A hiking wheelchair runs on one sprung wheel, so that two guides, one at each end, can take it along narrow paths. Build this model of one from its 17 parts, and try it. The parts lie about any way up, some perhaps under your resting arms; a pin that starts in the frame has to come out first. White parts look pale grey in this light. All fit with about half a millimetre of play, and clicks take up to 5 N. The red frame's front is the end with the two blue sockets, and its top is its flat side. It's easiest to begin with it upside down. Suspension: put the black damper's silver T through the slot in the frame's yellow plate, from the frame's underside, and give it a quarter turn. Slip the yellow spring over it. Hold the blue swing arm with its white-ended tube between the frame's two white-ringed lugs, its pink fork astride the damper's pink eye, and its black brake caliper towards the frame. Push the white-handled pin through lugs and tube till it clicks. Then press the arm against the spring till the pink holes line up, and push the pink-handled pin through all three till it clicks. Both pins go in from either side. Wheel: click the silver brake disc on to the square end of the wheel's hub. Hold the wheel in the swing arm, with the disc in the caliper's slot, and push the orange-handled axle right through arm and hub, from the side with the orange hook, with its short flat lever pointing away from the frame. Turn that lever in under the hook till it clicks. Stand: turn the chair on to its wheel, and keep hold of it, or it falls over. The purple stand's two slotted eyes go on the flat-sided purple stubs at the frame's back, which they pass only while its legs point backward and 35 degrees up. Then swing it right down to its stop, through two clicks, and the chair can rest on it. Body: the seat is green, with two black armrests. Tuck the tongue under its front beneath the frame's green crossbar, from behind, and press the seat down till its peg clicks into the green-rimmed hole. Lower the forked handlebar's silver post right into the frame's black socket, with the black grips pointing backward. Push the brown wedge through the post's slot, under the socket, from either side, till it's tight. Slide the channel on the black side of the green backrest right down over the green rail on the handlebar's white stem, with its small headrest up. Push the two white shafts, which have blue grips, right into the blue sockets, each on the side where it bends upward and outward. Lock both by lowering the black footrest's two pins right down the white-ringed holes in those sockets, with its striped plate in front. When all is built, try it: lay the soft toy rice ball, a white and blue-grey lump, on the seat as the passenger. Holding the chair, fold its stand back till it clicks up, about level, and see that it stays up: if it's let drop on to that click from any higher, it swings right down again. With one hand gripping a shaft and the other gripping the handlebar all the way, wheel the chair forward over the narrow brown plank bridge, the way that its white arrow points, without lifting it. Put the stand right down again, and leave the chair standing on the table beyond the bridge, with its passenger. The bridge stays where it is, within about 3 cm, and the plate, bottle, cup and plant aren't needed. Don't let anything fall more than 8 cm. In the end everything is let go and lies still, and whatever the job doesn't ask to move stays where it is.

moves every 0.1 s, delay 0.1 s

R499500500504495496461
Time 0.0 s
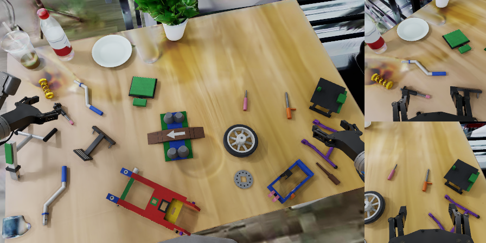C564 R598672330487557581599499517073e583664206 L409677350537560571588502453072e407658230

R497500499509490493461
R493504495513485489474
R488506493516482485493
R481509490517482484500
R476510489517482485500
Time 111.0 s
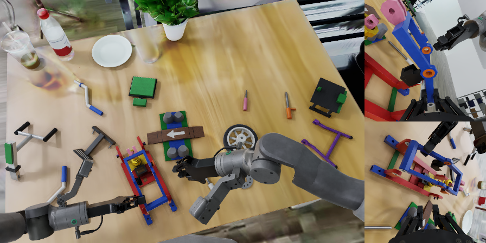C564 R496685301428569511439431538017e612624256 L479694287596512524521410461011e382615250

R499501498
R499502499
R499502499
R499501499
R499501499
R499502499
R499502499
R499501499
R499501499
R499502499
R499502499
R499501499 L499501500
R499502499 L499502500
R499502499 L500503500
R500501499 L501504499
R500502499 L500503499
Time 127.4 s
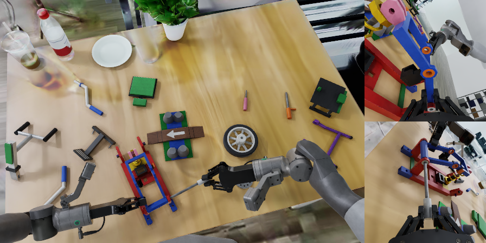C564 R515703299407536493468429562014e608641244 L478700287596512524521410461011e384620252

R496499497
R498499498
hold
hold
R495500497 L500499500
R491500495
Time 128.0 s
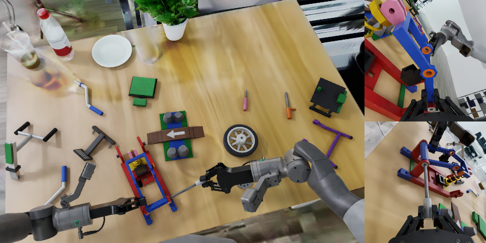C564 R513703299407536493468429562014e608641244 L478700287596512524521410461011e384620252

R489500494
R488499493
R489499494
R489500494
R488500493
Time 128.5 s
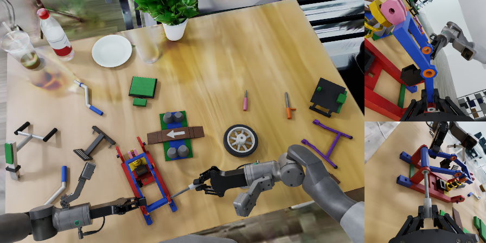C564 R509703296407536493468429562014e608642243 L478700287596512524521410461011e384619252

R488499493
R489499494
R488499494
R488500493
R488500493
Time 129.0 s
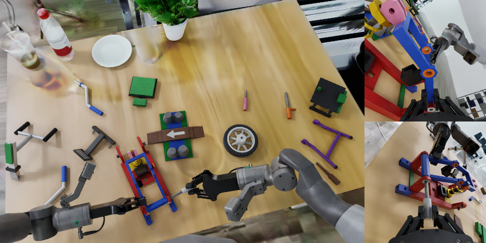C564 R503703294407536493468429562014e607643242 L478700287596512524521410461011e384619252

R489499493
R489499494
R492499496
R493500496
R493500496
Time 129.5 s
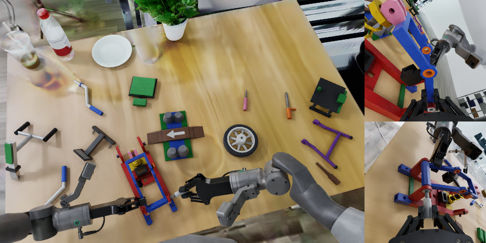C564 R499703291407536493468429562014e606645242 L478700287596512524521410461011e384619252

R493499496
R494499497
R495500497
R495500497
R495499497
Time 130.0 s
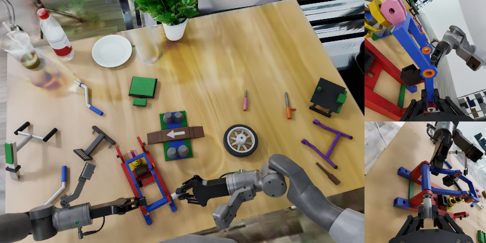C564 R496703290407536493468429562014e605645242 L478700287596512524521410461011e384619252

R494499497
R496500498
R497500498
hold
hold
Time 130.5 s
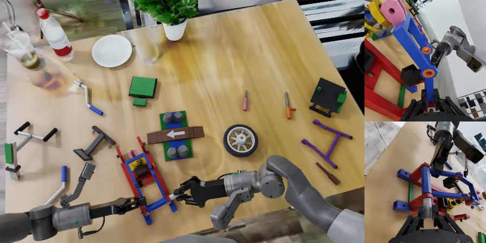C564 R495703289407536493468429562014e605646242 L478700287596512524521410461011e384619252

R499499499500500500519 L500500500500500500519
R499500499500500500519 L500500500500500500519
R500500500500500500515 L500500500500500500515
hold
hold
hold
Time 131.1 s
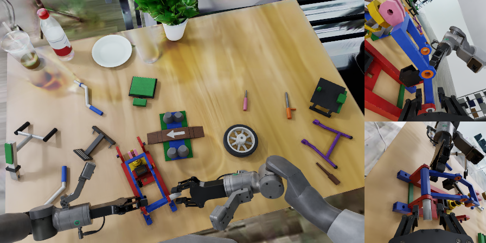C564 R495702289407535492468429562031e605645241 L478700287596512524521410461029e384619252

hold
R505499501 L495500498
R510497502 L490499497
R519494503 L481499495
R524490504 L475499492
R524490505 L475500492
R522491504 L477500492
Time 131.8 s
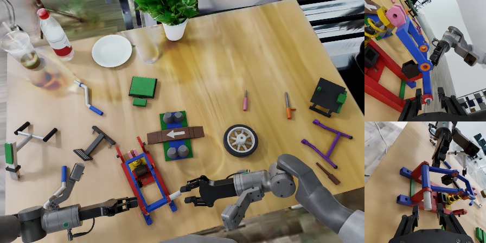C564 R502700289407535492468429563031e609643240 L471698286596511524520411460029e382617250

R513495503 L487501494
R505498502 L495502497
L499501498
L499501498
L499501498
L499501498
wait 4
R505499503497506500500
R509497505495512501500
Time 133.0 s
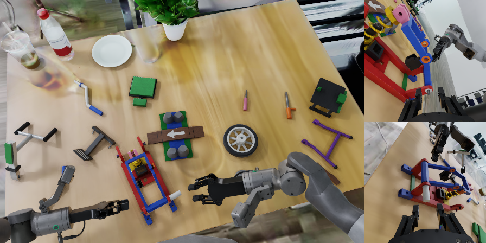C564 R506698290407536493468429562031e612640239 L466698284596512524521411461029e381615248

R516498509491520503500
R519497513488525504500
R522500518487526503500
R522500523487527504500
R524501528488527504500
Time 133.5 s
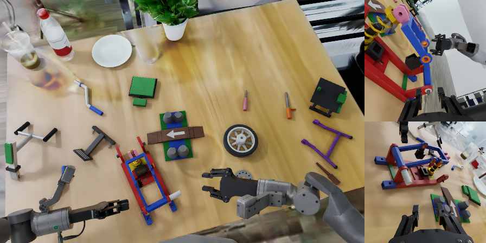C564 R516695299409531527504442581031e619636227 L466698284596512524521411461029e381615248

R524503530488526503500
R524503534488526503500
R524503536488526504500e498506488
R525504538488526504500e495510490
R523504539488527504500
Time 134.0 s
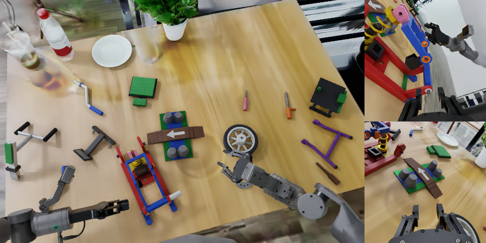C564 R529696316426535558545460580031e621635221 L466698284596512524521411461029e381615248

R522504540488527504500
R520504540488526505500
R519505540489526504500
R519506540489526504500
R517507538489526504500
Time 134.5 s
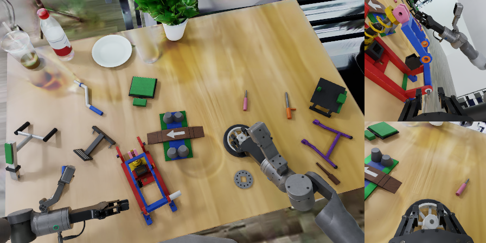C564 R543700339462548579585483550031e612645223 L466698284596512524521411461029e381615248

R517507537489527504500e460531515
R513508534488527505500e452531517
R511510531488527505500
R507509524490524504500
R504508519491521504500
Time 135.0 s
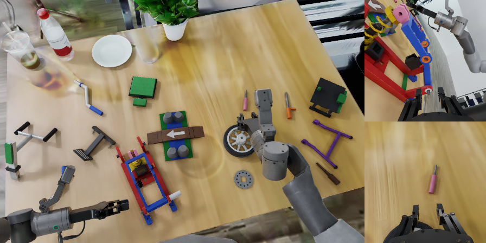C564 R553705356498563577600496505031e593658233 L466698284596512524521411461029e381615248

R502509513493516503500
R500507510495511502500
R499505504497505501500
R499502501
R500502499
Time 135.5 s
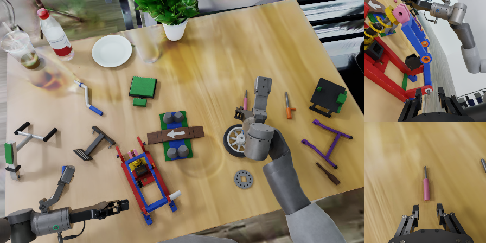C564 R554707361511570570599500485031e579661240 L466698284596512524521411461029e381615248

R500502499
R500502499
R500502499
R500502499
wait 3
R501509508
R502517516
R502519520
R501518521
R501511514
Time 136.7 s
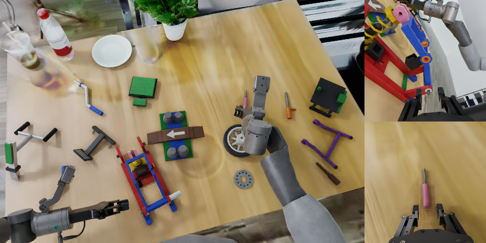C564 R556715367511571570599500484031e577659245 L466698284596512524521410461029e381615248

R500504507
R499501503500499500469
R498500501500499500469
R499499501500500500481
R499499501500500500489
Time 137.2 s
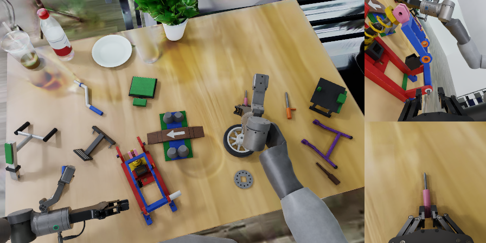C564 R556717369511571570599500484011e576658248 L466698284596512524521410461029e381615248

R499499501500500500489
R500499500500500500489
R500496500
R499493500
R500486501
R501480501
R501475501
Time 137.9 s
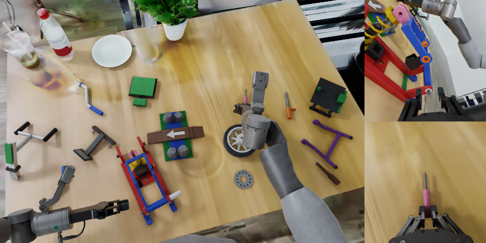C564 R555715369511571569599500484011e576658248 L466698284596512524521410461029e381615248

R501473501
R501483501
R501493501
hold
hold
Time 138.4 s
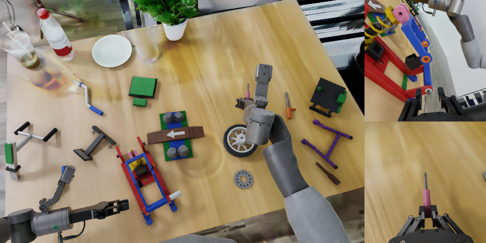C564 R556706369511571570599500484011e578657247 L466698284596512524521410461029e381615248

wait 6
R498499499503493498490 L500500501499494498500
R496498497506486496490 L500499502498488496500
R488497490508478494490 L500498503496482492500
R479495485510472492490 L499497507495477490500
R472494480511470491490 L500498507494477490500
R466494476511470492490 L500496510494477489500
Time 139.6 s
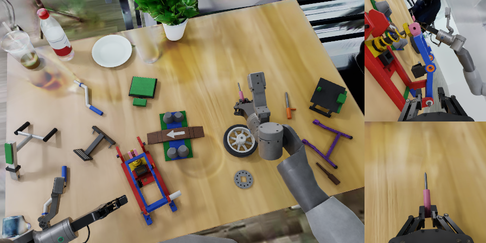C564 R549702366490560579598490519011e592654242 L465697289585504552521406472029e382619246

R459493472511470492490 L499494512495476489500
R456492470511471492490e518490495 L499494512495476489500e504520483
R451491468511470492490e512492498 L500495511495477489500e504522473
R449492467511470492490 L498496511495476490500
R449492468511471492490 L498497507496479491500
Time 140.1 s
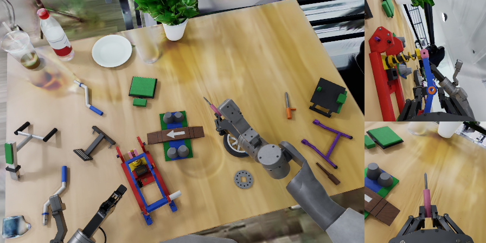C564 R526698352455548576571467563011e603648240 L463694296555497584512401489029e384628238

R449491468511471492490 L497499504496481491500
R450492469511470492490 L498500501497486494500
R452493470511470492490 L499500500498490496500
R457495474511471493490e489497519 L499500501499495498500
R459495476511470493490e485497521
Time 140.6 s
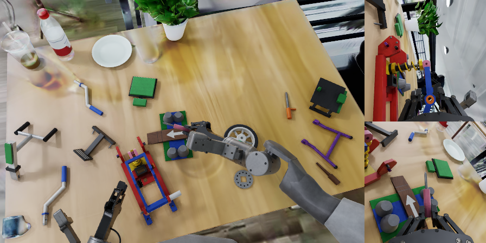C564 R499694336426544551523445580011e603644247 L462693298532497595503400495029e387637224

R469498482510474493490 Le502501486
R476498487509477494490 Le503502482
R485501492507482494490 L498501500
R489501496507485495490
R493502497505487496490
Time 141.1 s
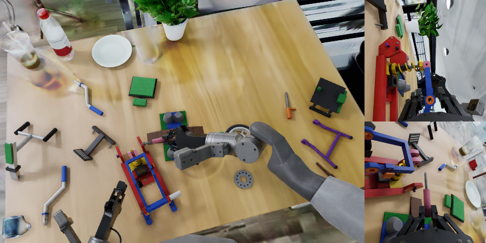C564 R486693328415547524483432571011e597641257 L462693298531497595503400496029e388637219

R495502498504489497490 Le504502485
R497502499503492498490 Le505502482
R498503499502494498490 L496502500
R499503500501496498490 L498501500
hold
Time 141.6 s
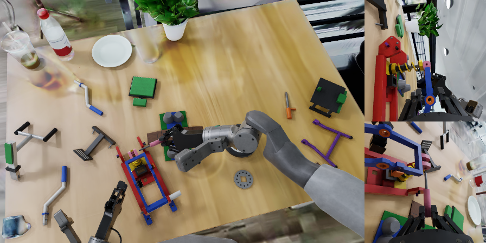C564 R484694327414549514470429564011e594639262 L462694298531497595503400496029e389638215

hold
hold
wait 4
L503499510
L505499517
L505497518
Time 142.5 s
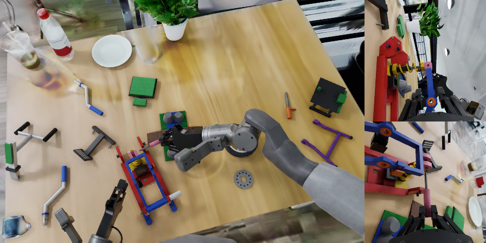C564 R484694327414550513468429563011e593638263 L462694299531498595503400497029e389638215

L504498515e507507491
L504498513e508507487
L500500509
L501500508
L502500507
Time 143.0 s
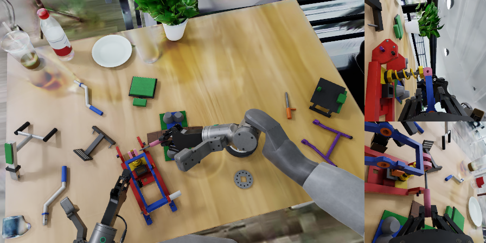C564 R484694327414550513468429563011e593638263 L465693306531497595503400496029e392642213

L502499507e505504494
L502499506e505504492
L500500505
L501500505499500500500
L501499504499500499470
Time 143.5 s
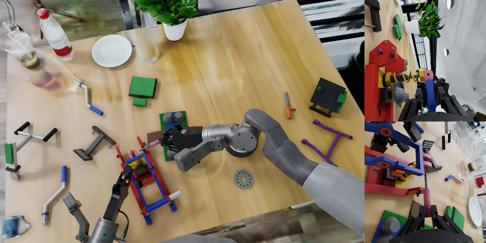C564 R484694327414550513468429563011e593638263 L466693309531497595503400496029e394643212

L500498502500500499470
L499499501500500500483
L500499501500500500489
L500499501500500500489
L500499501500500500489
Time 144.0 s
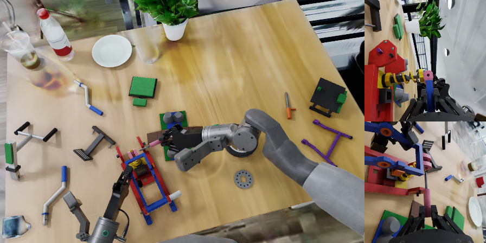C564 R484694327414550513468429563011e593638263 L466693310531498595502400497012e394643212

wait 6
L500502500499500499490
L500503501498500499490
L500503501497500499490
L500504501497500498490
L500502500e503501493
Le503501493
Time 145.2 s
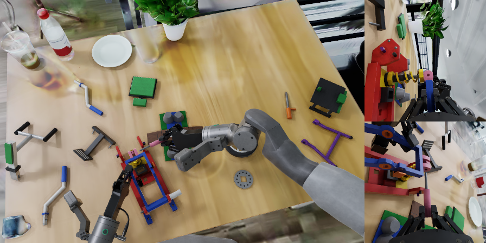C564 R484694327414550513468429563011e593638263 L466694311531500595500400500012e393643212

L500502499
hold
hold
hold
hold
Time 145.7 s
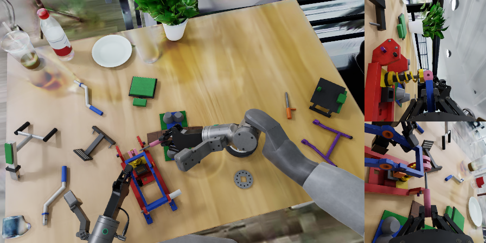C564 R484694327414550513468429563011e593638263 L466694311530501595500400501012e394643211

hold
hold
L500500499
L500499498
L501499499
hold
hold
hold
hold
L500499499
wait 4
R498499499
R497498498500500499490
R496498497
R495499497
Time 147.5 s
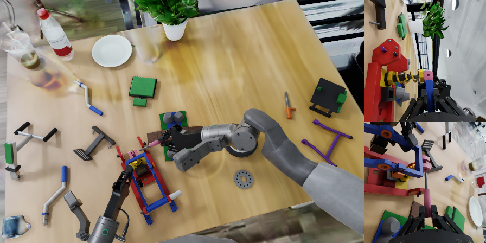C564 R484694327415551513468430564011e593638263 L466694310531501595500400501012e394643210

R495500497
R495499497
R495500497
R495500497
R497500497
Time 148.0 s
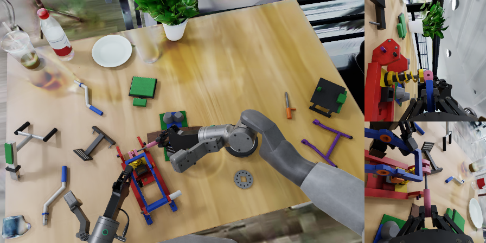C564 R482694326415551513467430563011e592639263 L466694310531501595500400501012e394643210

R498499498
hold
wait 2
R497499498
R495500497
R493500496501500500490
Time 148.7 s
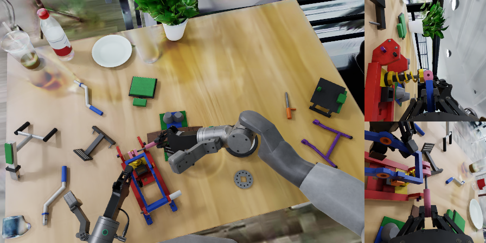C564 R481694325415551513467430563011e592639263 L466694310531501595500400501012e394643210

R492499496
R493499496
R492499495500500499490
R493499496
R493499496
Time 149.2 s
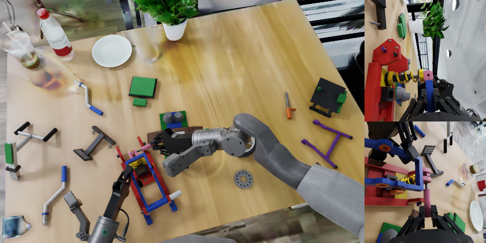C564 R478694324416552513467430563011e591639263 L466694310530501595500400501012e394643210

R495499497
R496499498
R496499498
R495499497
R494499497
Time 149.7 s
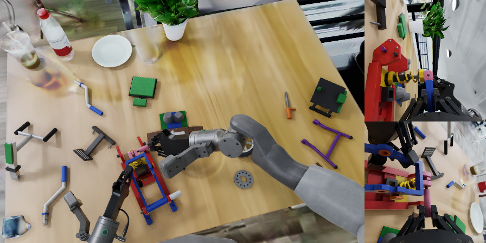C564 R476694323416552514467430563011e591640263 L466694310530501595500400501012e394643210

R495499497
R496499497
R498499498
R498499499
R498499499
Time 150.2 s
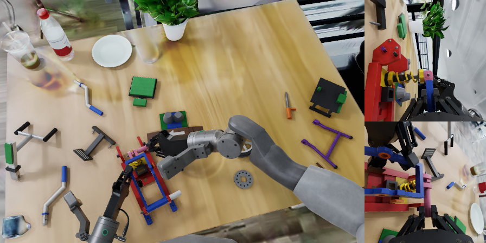C564 R475694323416552514467430563011e590640263 L466694310530501595500400501012e394643210

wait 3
R499499500501500500519 L500500500500500500518
R499499500501500500519 L500500500500500500518
R500500500500500500515 L500500500500500500514
R502502501
R502502501
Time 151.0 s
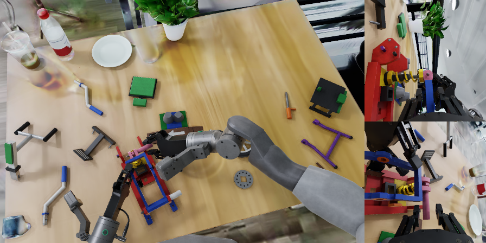C564 R474693322415552514467429562028e590640263 L466694310531501595499400501028e394643210

R502502501
R502502501
R506500500 L498500495
R510497500 L497500491
R518491499 L494501482
R523486499 L492501476
R523486500 L492502476e499489482
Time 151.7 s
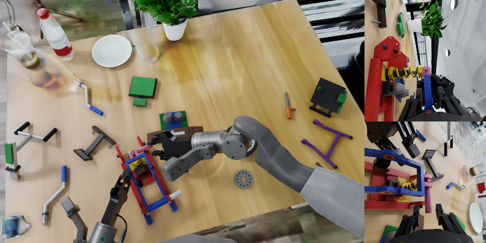C564 R478692321416552513466430563028e593639262 L465694306531500595499400500028e393641209

R520487499 L493501479e500491482
R511491500 L495501488
R504496502 L498501496
R501498501
R501499501
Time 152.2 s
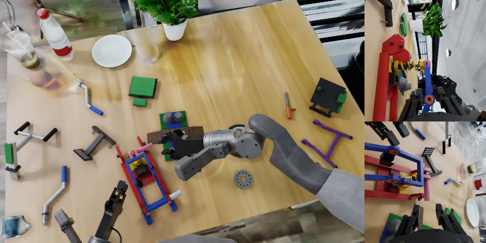C564 R485688320416552513467430563029e600636260 L462694298531501595500400501028e392638204

R501499501
R501499501
R501499501
R501498501
R501499501
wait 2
R512502506504498493517
R523505512507496487517
R538508520510496481511
R549513524512496476500
R555510525511497475500
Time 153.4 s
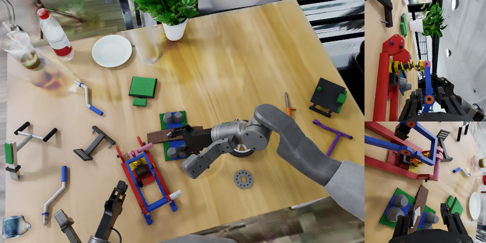C564 R497691325429568515448433553045e602631262 L462694298531501595500400501028e392638204

R555507523510497476500
R556505521509496475500e506485503
R557504517508496473500e504487503
R553501511507496472500
R553501505505495470500
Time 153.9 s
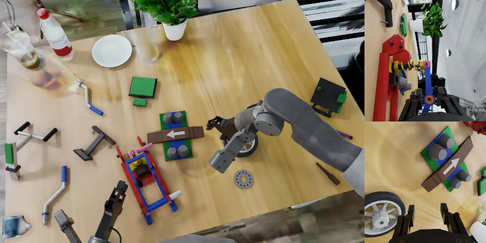C564 R528696335468592524417461540045e605621265 L462694298531501595500400501028e392638204

R542501498503494473500
R530502493502494476500
R518507493501495483500
R509510495500496490500e492487510
R505507497499498495500e495487508
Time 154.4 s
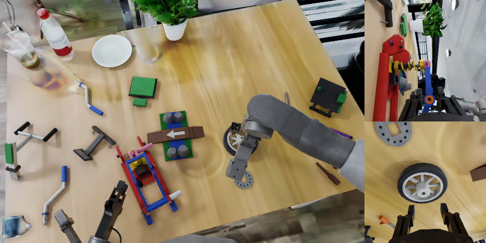C564 R546698332506597525405497531045e604616269 L462694298531501595500400501028e392638204

R503500502
hold
hold
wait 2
R501512503
R502523506
